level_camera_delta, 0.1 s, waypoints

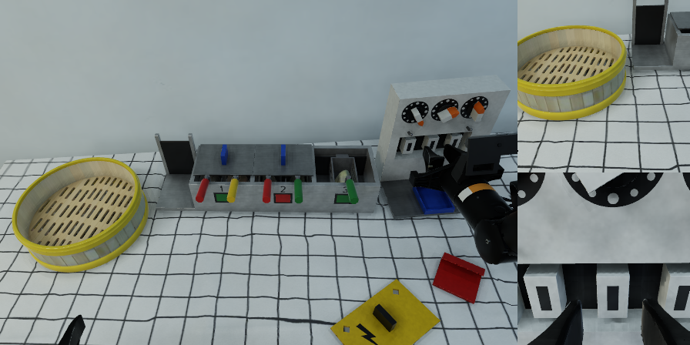R 297 465 507, -6 15 99, 100 -1 6, 32. L -273 399 170, 1 27 96, 100 2 -2, 100. Camera 564, -4 70 71, 100 5 0

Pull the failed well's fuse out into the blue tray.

R501503506498501500501
